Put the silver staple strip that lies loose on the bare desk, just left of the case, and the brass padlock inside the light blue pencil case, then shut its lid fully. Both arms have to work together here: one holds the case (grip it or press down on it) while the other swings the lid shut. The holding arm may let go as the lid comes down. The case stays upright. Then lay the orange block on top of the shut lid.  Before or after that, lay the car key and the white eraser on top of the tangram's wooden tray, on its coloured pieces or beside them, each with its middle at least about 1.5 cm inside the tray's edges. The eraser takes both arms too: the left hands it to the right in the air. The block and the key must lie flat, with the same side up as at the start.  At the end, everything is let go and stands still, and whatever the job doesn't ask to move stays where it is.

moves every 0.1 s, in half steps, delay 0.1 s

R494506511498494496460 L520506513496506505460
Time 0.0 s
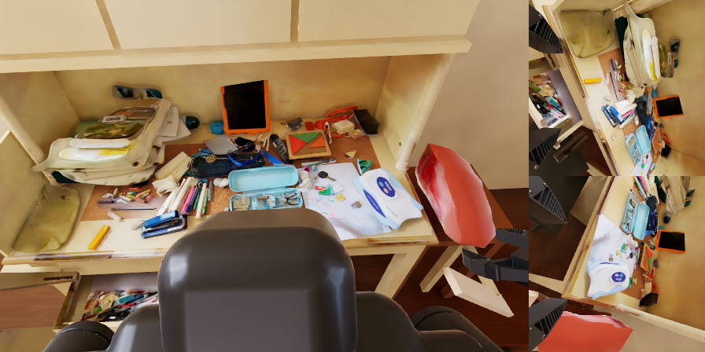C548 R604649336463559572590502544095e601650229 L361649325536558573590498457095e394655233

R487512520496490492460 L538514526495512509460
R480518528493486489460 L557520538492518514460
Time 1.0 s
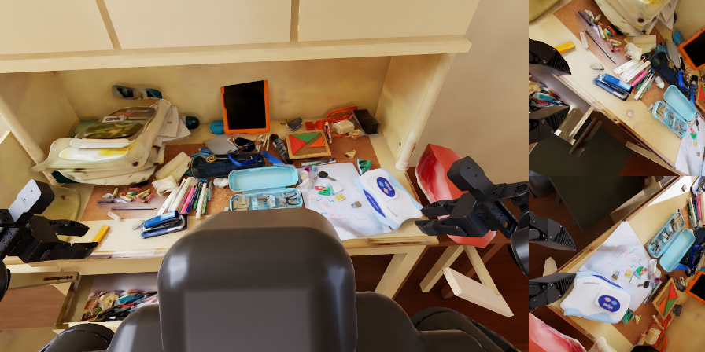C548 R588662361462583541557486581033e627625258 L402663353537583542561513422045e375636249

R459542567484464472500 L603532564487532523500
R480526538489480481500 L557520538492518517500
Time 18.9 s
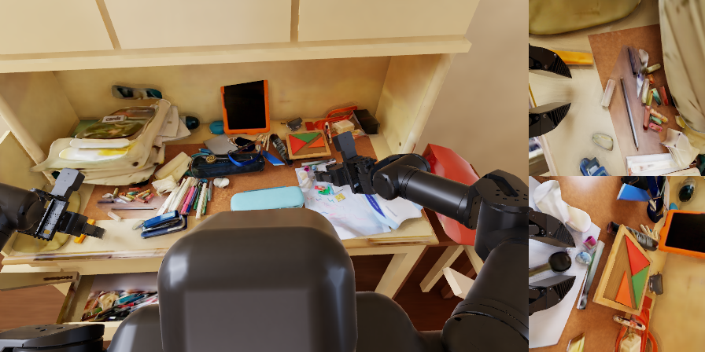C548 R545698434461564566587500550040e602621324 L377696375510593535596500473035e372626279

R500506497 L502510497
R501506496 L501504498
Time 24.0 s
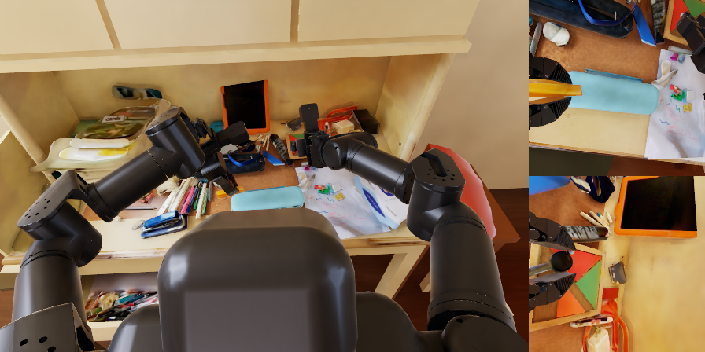C548 R527684456485560579598499520032e574621337 L479678399535593508523500403017e413623328

R493514522502506501490 L569538509498514499490
R494514513 L526558503
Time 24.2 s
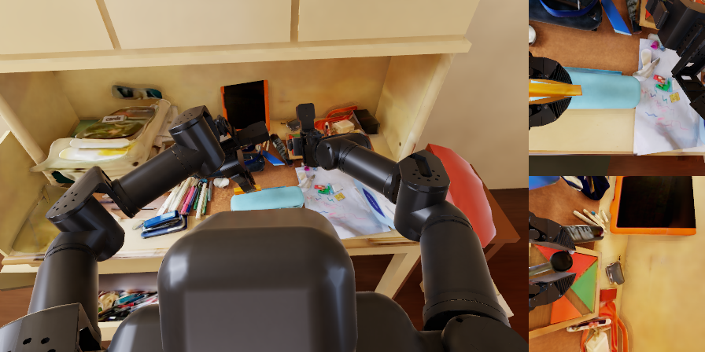C548 R525686458487559579599499517032e569622338 L490680401536593505514500401017e421624331

R504512508 L500554503
R502512504 L501536498
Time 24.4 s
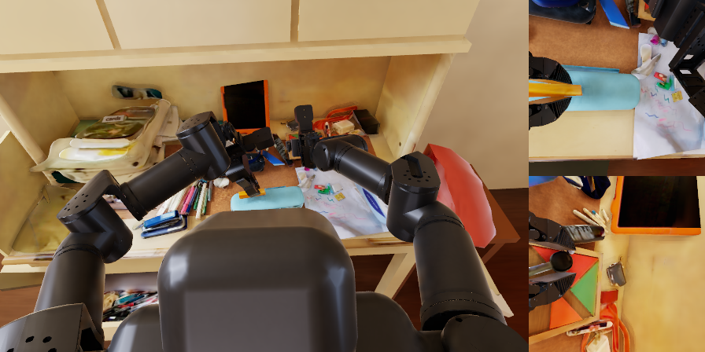C548 R525689459488560579599499516032e567623338 L491687401535593504514499401017e423627331

R501502506 L499516502
R499496504 L500506500
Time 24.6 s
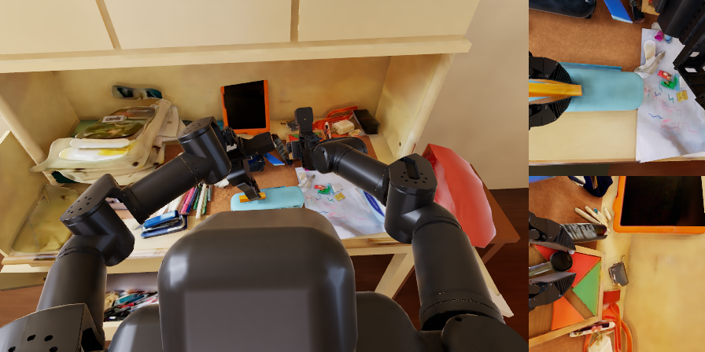C548 R525690459488559579599499516032e566624338 L491688401535593504514499401017e423628331

R500494503 L502500501
R500494503
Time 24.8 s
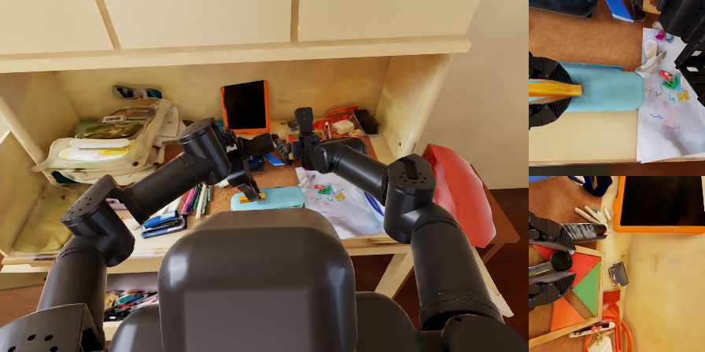C548 R525690460488559580599499516032e566624338 L491689401535593504514499401017e424628331

R500494503
R500494503
R500494503
R500494503
R499496502
R499496502
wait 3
R499498502502500501514 L500500500500502500514
R499498502502500501510 L500498500500502500514
R499486494500496500508 L499484502500500500512
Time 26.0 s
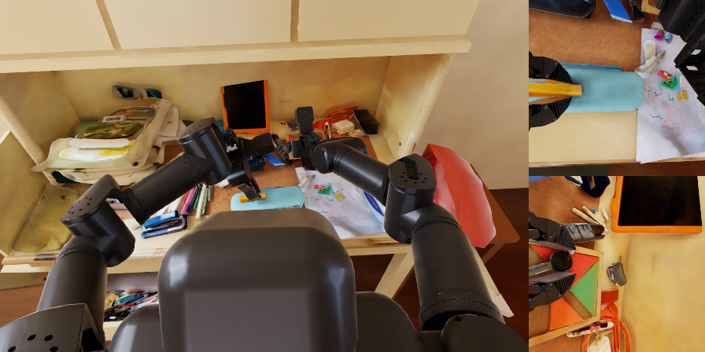C548 R525689460487559580599500516035e566624338 L491688401536593504514499401022e424628331

R499472492502490501500 L497470500500500500505
R501446470503476502500 L479454488501500506500
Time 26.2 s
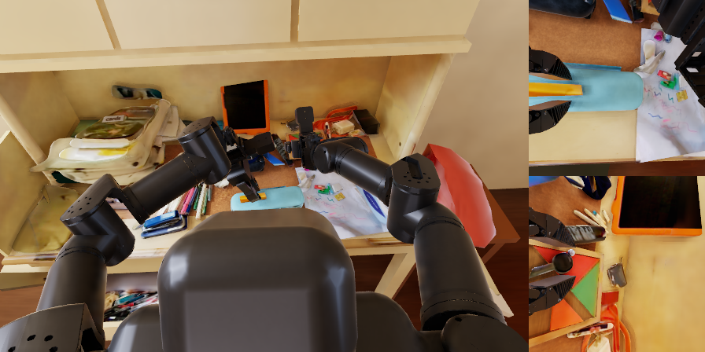C548 R525688459485559580598500518040e569623338 L491687401536593504514499401029e423627331

R498436445503464505500 L456448475500500510500
R503446410506458505500 L424472457499500517500
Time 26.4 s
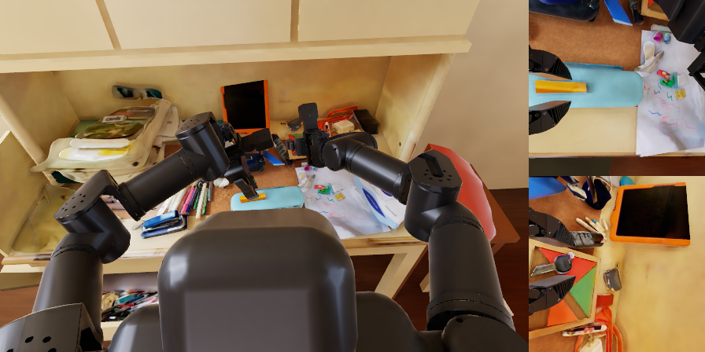C548 R525682455476557578596501528040e578620336 L488682399533594504514499401030e420625331

R500468382506456505500 L401502444497498523500
R495482368503454505500 L390518435496498525500
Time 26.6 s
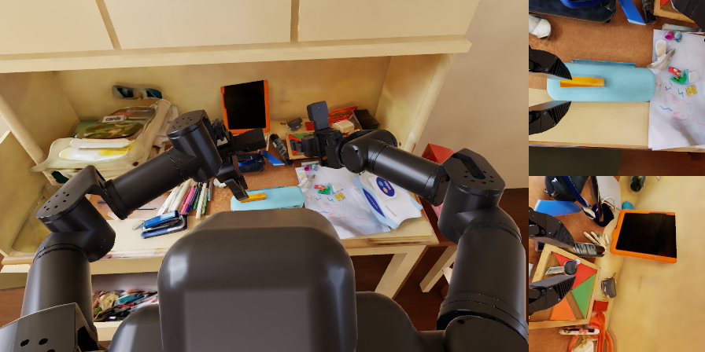C548 R526676446464555575591502542040e592617331 L480680395527596504515500401030e414622329

R490482369503454505500 L393516435497498526500
R476480373506454505500 L393516435497498526500
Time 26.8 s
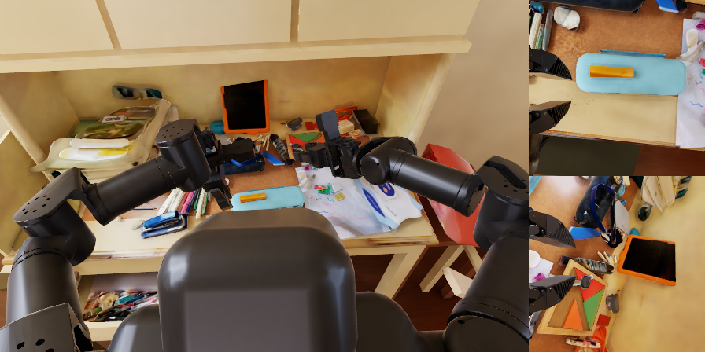C548 R526673429447552567580503560040e605615323 L465683387515599502517500401030e405620325

R460482374506452505500 L396518432497500523500
R438486382505452507500 L411532445497498520500e450504463
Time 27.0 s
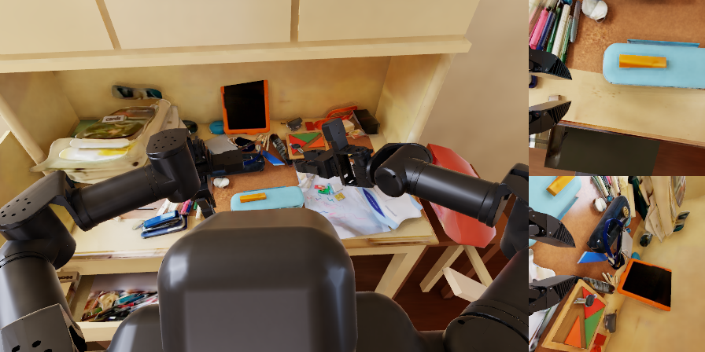C548 R522671416435550558568502574040e611614317 L455685380507600502517500401030e399618322

R427488393505454507500 L431548455498498516500
R416492400503454505500 L467552471495500506500
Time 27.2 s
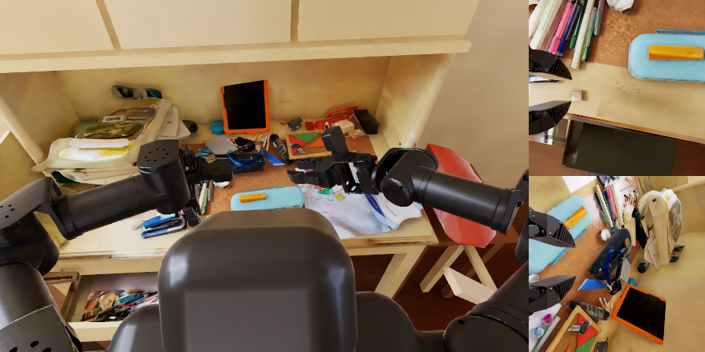C548 R514669405425547547554502584040e613613315 L448689376501600501518501402030e395619319

R412494405503456505500 L487544487
R416494415505460504500 L498522499
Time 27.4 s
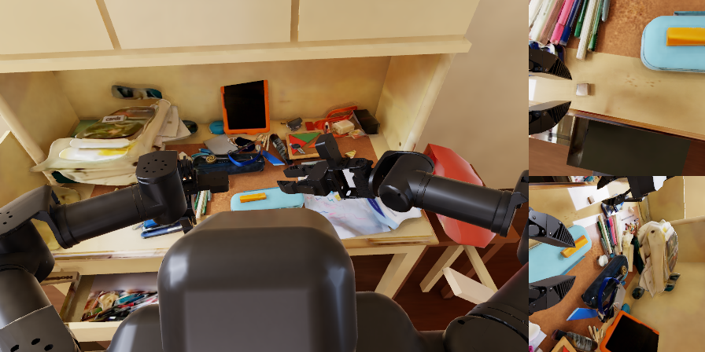C548 R505668396418545535540501592040e612614316 L446693375500600500518500402030e394621317

R426496423505464504500 L500508497
R448498446502476504500
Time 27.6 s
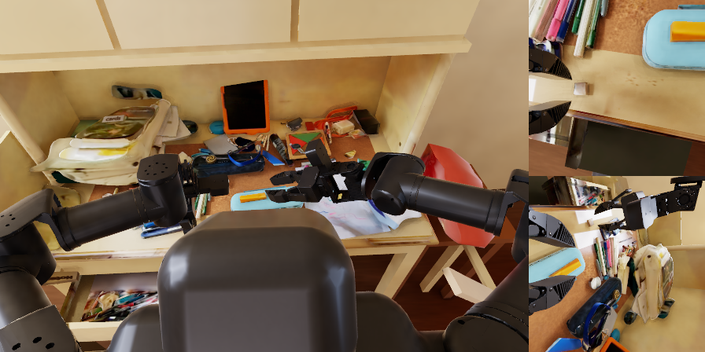C548 R499668390414543527530500595040e611614317 L446694374500600500518500402030e394622317

R466500463500484503500
R485502480500492500500
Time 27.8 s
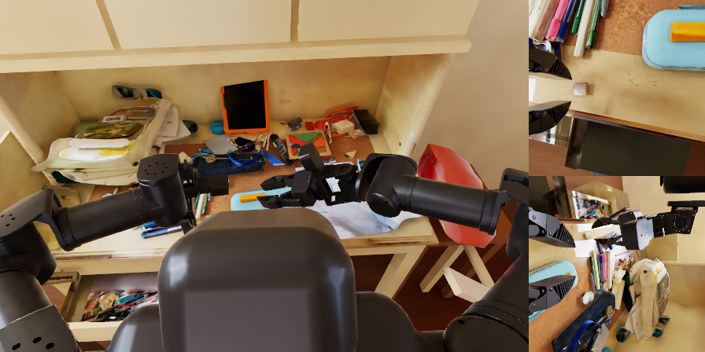C548 R495667385412542521523500597040e610614318 L446694374500600500518500402030e394622317

R493502492
R497502498
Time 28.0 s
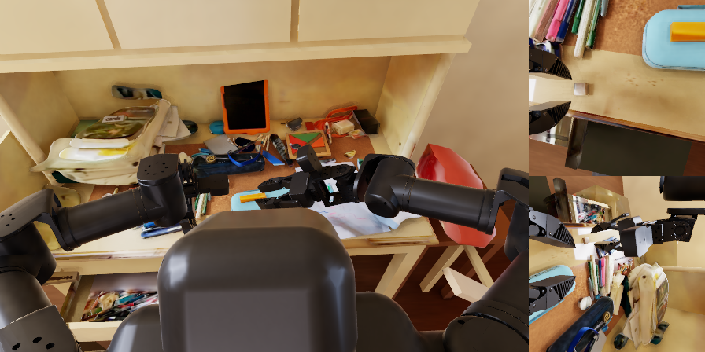C548 R493667384411542519520500598040e610614318 L446694374500600500518500402030e394622317

R498502499
R500502497
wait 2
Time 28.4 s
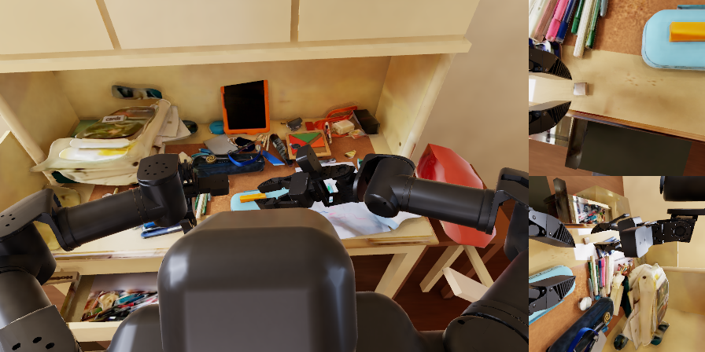C548 R493667383411542518520500598040e610614318 L446694374500600500518500402030e394622317

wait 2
L500512503
L502522504
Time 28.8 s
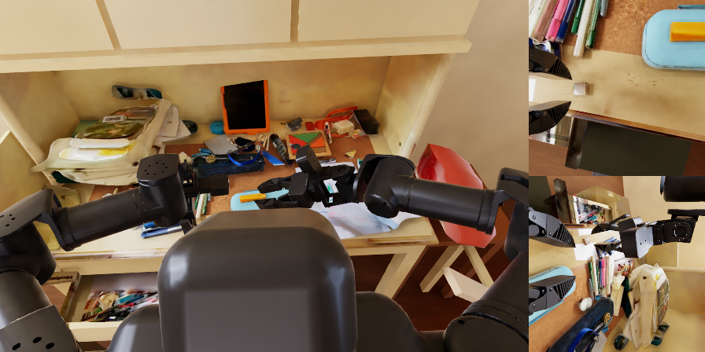C548 R493667383411542518520500598040e610614318 L446695374500600500518500402030e394622317

L506528502
L508528503
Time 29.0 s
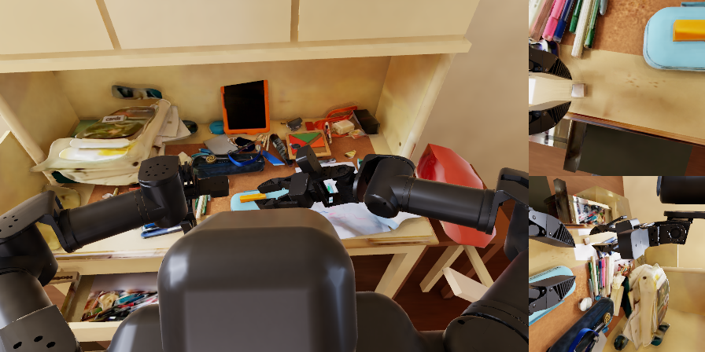C548 R493667383411542518520500598040e610614318 L446697375500600500518500402030e395624317

L503518502
L502506501
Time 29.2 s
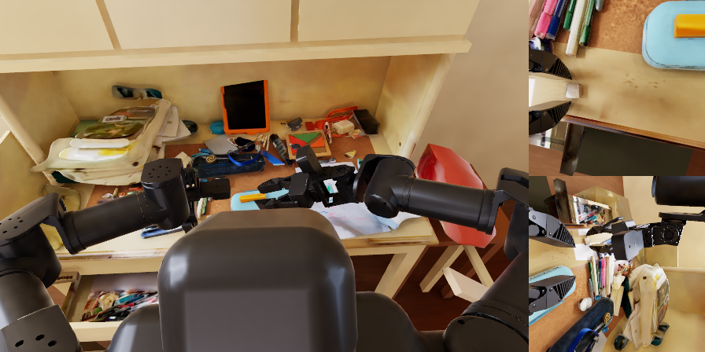C548 R493667383411542518520500598040e610614318 L446700375500600500518499402030e396625317

hold
hold
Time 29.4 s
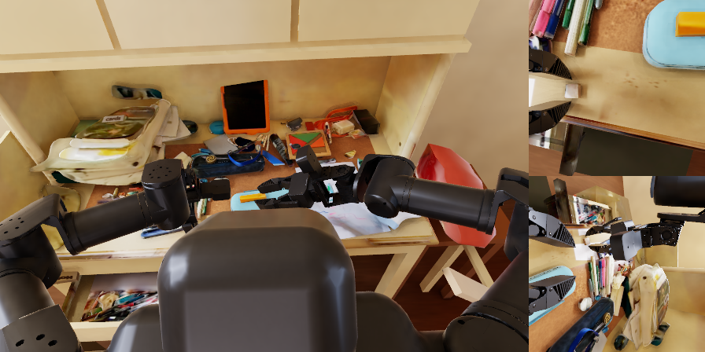C548 R493667383411542518520500598040e610614318 L446700375500600500518499402030e396625317

R500500500500500500490 L504498501502500501470
R500500500500500500490 L506496499502500501470
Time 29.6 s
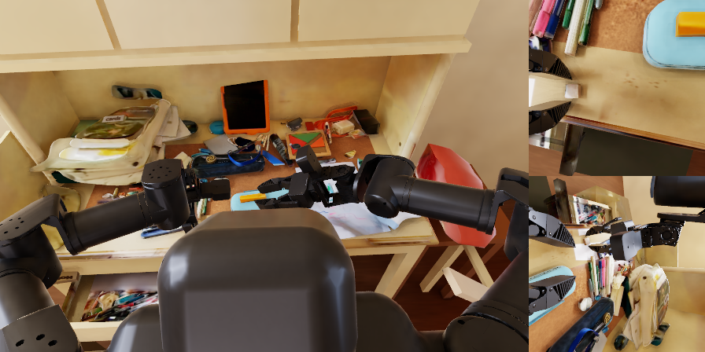C548 R493667383411542518520500598040e610614318 L446700375500600500518500402025e396625317

R500500500500500500492 L503498500502502501480
L502498501500502500482
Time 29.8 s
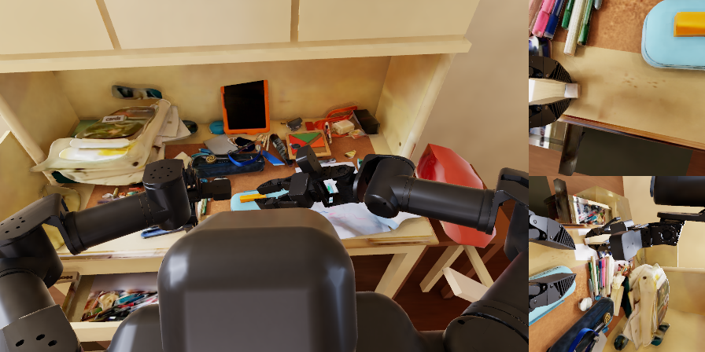C548 R493667383411542518520500598033e610614318 L447700375500600500518500402019e396625317

L502482501500504497482
L500468500501506493482
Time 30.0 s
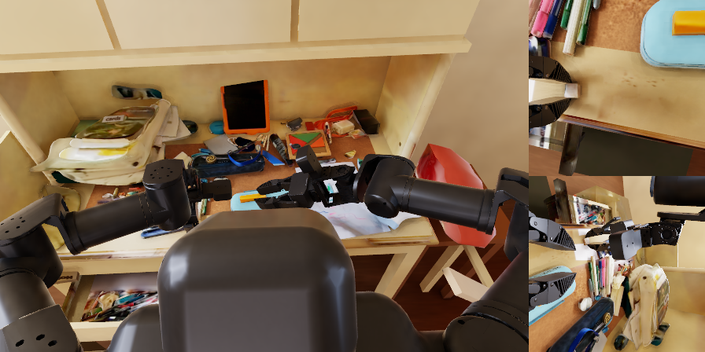C548 R493667383411542518520500598031e610614318 L447699375501600499517499401019e395625317

L511438506501514483490
L522418507500520477490
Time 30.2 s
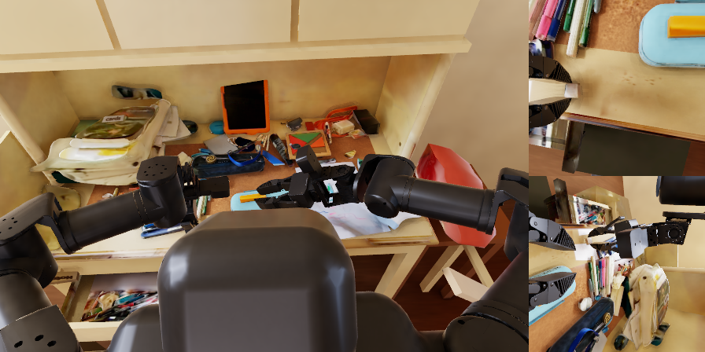C548 R493667383411542518520500598031e610614318 L447696375504600499514498401019e394623316

L558420526502524471490
L592436535502528466490
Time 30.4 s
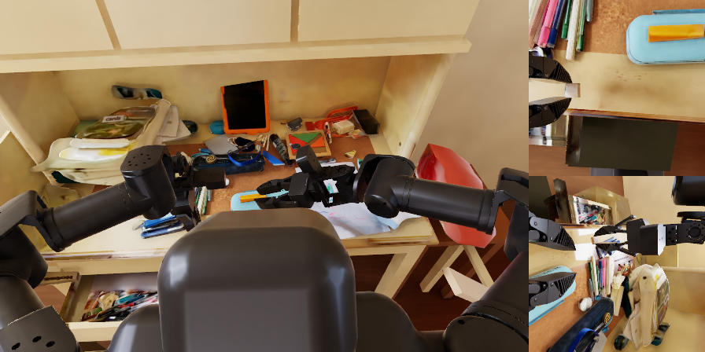C548 R493667383411542518520500598031e610614318 L453686377516599498503498400019e392621315

L610456539501528467490
L612470539499526469490e557532535
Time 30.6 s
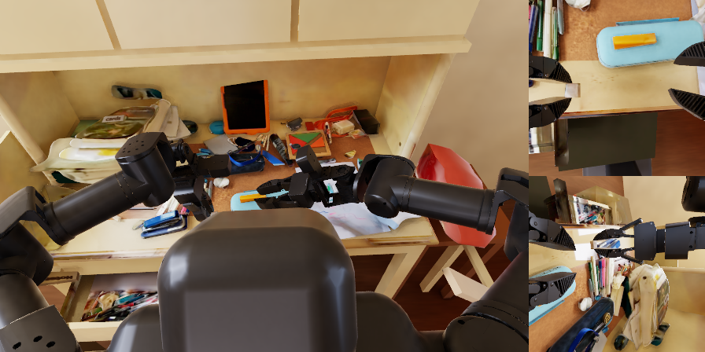C548 R493667383411542518520500598031e610614318 L462681380526597497494498400019e394622317

L604476530500522474490e559532532
L591478521498514480490
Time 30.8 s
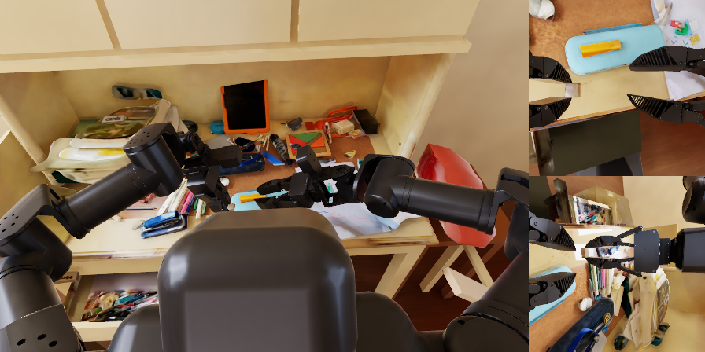C548 R493667383411542518520500598031e610614318 L473678383535593494484499401019e400624321

L563480507499508489490
L541482500
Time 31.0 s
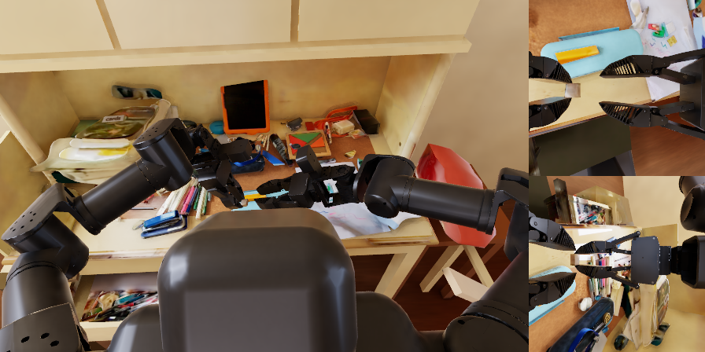C548 R493667383411542518520500598031e610614318 L482677385540591492480500402019e405626323

L518488499
L508492499
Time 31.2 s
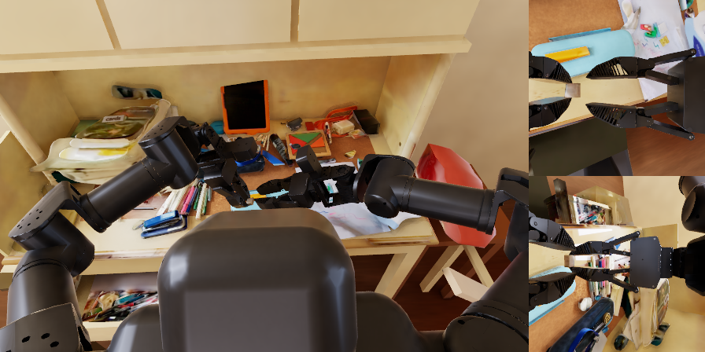C548 R493667383411542518520500598031e610614318 L485675385541591491479500402019e407626324

hold
hold
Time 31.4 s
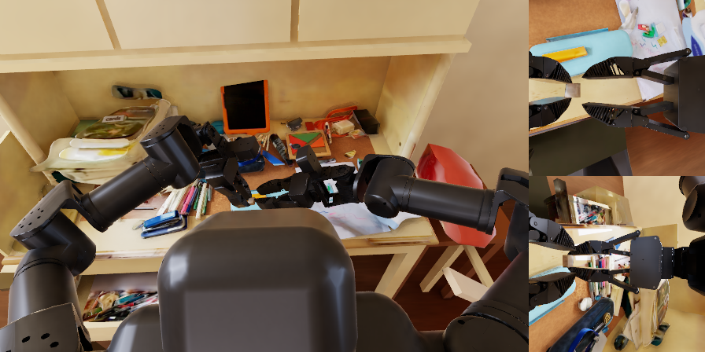C548 R493667383411542518520500598031e610614318 L485675385541591491479500402019e407626325

hold
hold
hold
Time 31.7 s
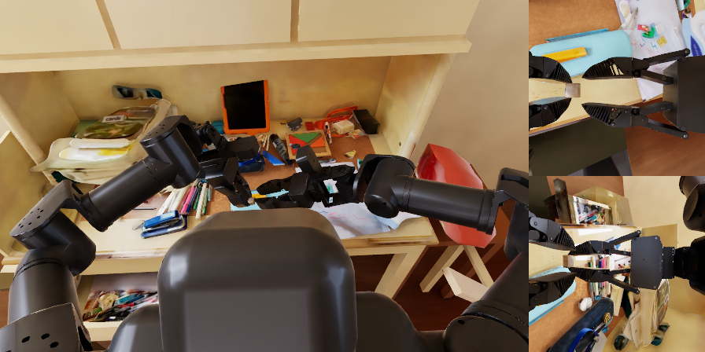C548 R493667383411542518520500598031e609615319 L485675385541591491479500402019e407626325

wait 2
R490510503
R480520502
R475522503
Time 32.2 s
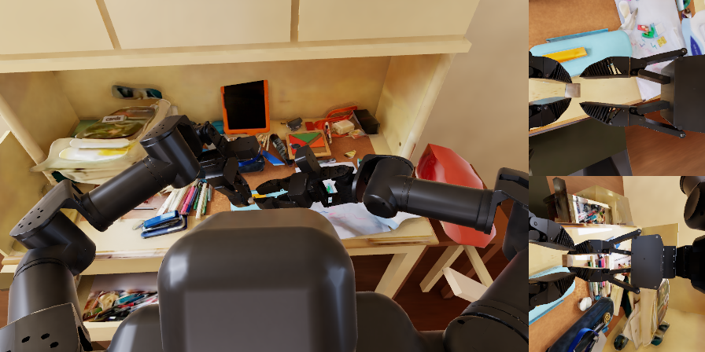C548 R491669383411542519520500598031e608615319 L485675385541591491479500402019e407626325

R476518504
R486508504
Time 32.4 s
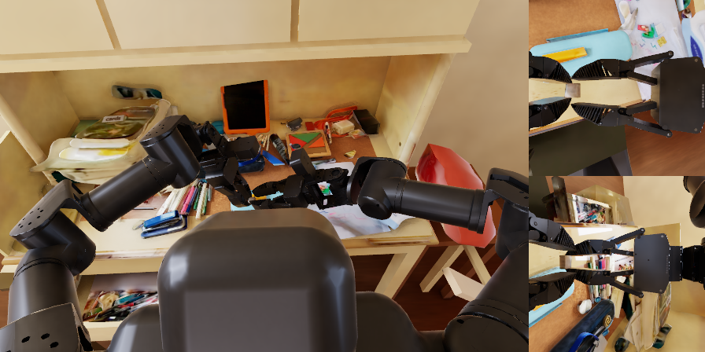C548 R489670384411542518520500598031e607616321 L485675385541591491479500402019e407626325

R497504500
hold
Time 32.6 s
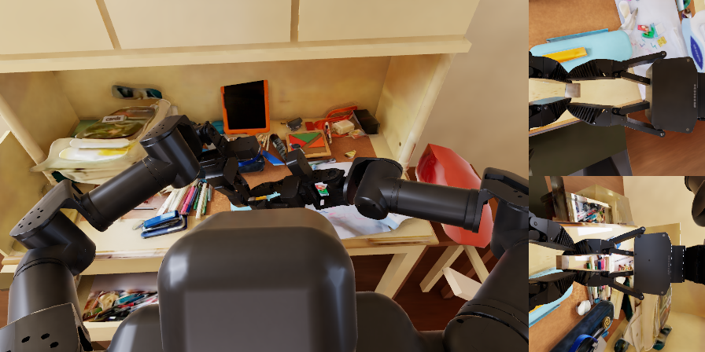C548 R488671384411542518520500598031e606617321 L485675385541591491479500402019e407626325

hold
hold
R500502500500500500469
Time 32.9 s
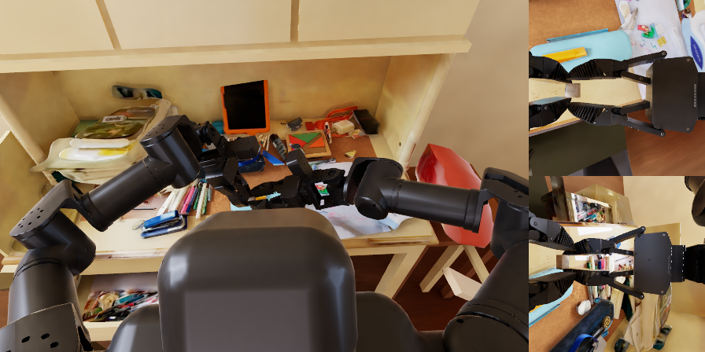C548 R488671384411542518520500598031e606617321 L485675385541591491479500402019e407626325

R500502500500500500469
R500502500500500500478
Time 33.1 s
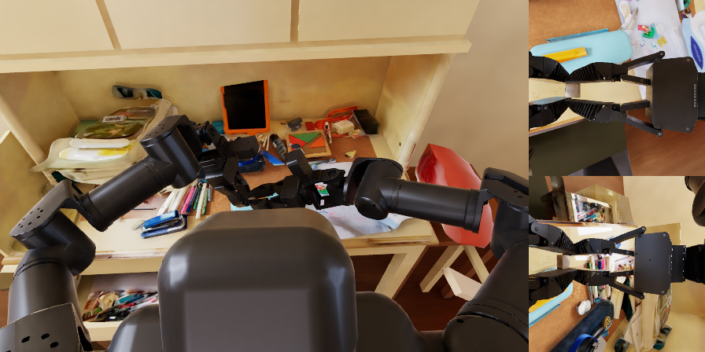C548 R488671384411542519520500598020e606617321 L485675385541591491479500402019e407626325

R500502500500500500481
R500502500500500500481
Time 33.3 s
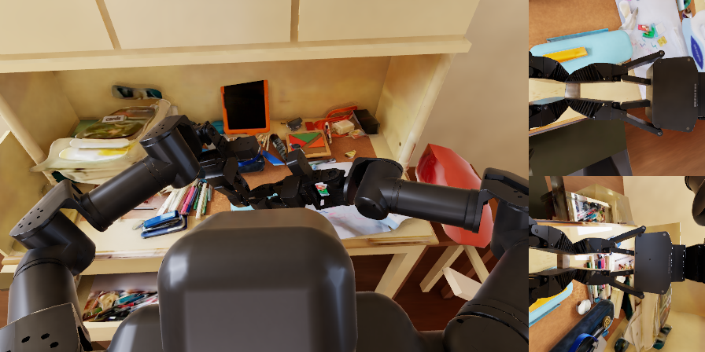C548 R488671384411542519520500598020e606617321 L485675385541591491479500402019e407626325

R500500500500500500481
L500500500500500500522
L500500500500500500522
L485508503500496500519
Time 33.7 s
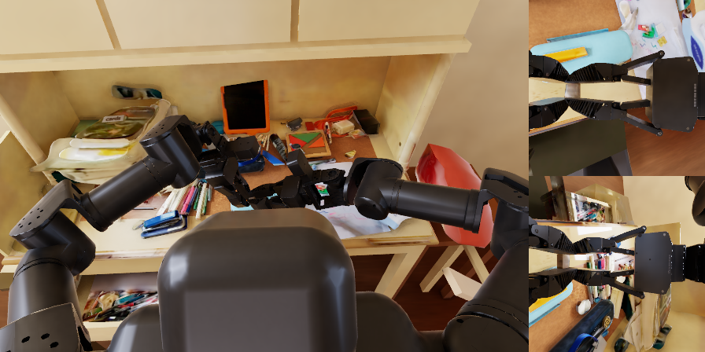C548 R488671384411542519520500598020e606617321 L485675385541591491479500402032e406626324

L469514506500492500508
R514498508500508500490 L431512494500480497500
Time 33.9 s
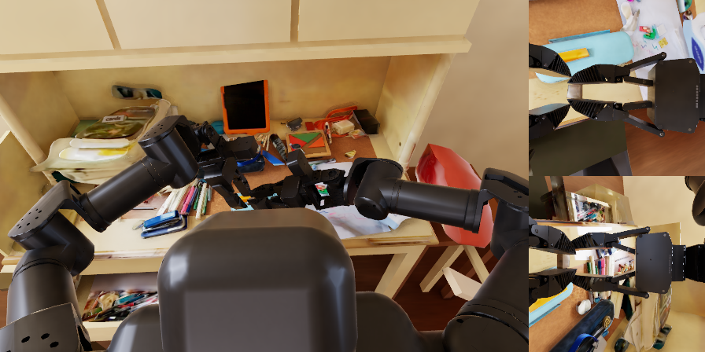C548 R488671384411542519520500598020e606617321 L483675385541591493481501402038e405626323

R530498517500514500490 L405504478500472497500
R562494534502528501490 L387484459500468497500
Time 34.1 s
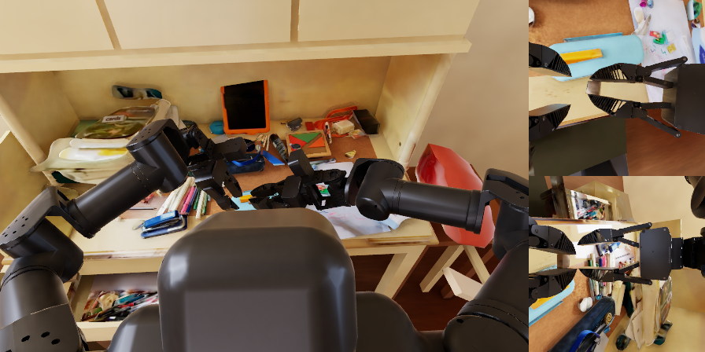C548 R490671385412542522524500597020e607617320 L475676384543590496489501401039e399627319

R584490549500540503490 L388468441499470494500
R598490566502550504490 L385462439501468496500e415496399
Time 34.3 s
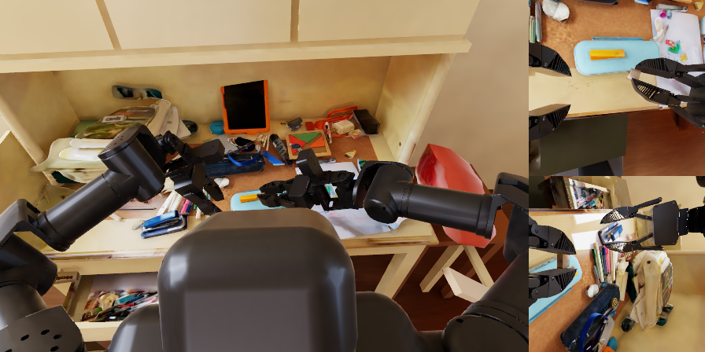C548 R498671390415542533536500593020e611616317 L464673380545590501501501400040e390626311

R601492578503554502490 L382466439501466496500e425490392
R594498590503556502490 L386466437501468496500
